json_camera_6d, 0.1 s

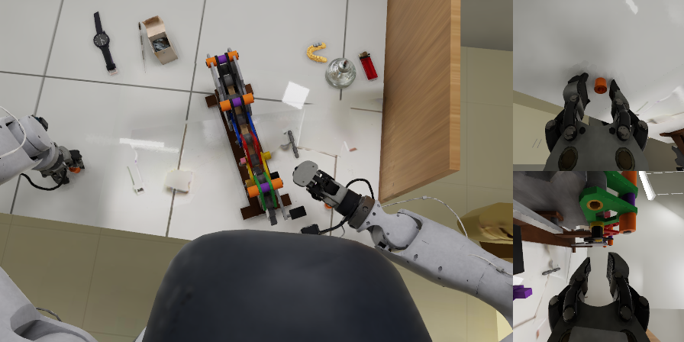R 92 3 888, -84 -52 13, -1 -23 -97, 29. L -477 -6 1040, 0 21 98, 85 -52 11, 36. Camera 1030, 0 -21 -98
{"right": {"position": [0.092, 0.003, 0.888], "rotation": [-0.541, 0.818, -0.193, -0.008, -0.235, -0.972], "gripper": 0.029}, "left": {"position": [-0.477, -0.006, 1.040], "rotation": [-0.530, -0.830, 0.173, 0.848, -0.518, 0.113], "gripper": 0.036}}

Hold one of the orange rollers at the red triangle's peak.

{"right": {"position": [0.092, 0.003, 0.888], "rotation": [-0.541, 0.818, -0.193, -0.008, -0.235, -0.972], "gripper": 0.029}, "left": {"position": [-0.476, -0.006, 1.042], "rotation": [-0.529, -0.831, 0.173, 0.849, -0.517, 0.110], "gripper": 0.033}}
